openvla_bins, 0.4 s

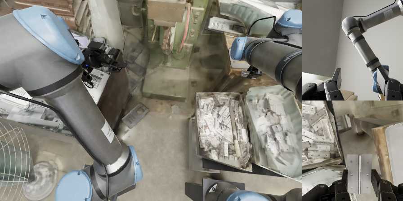R 487 -135 813, 7 42 90, 28 -88 39, 37. L -106 -141 560, 82 17 -55, 39 52 76, 57. Camera 761, -6 -41 -91

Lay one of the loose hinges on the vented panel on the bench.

168 64 144 128 110 96 1 128 128 128 128 128 128 164
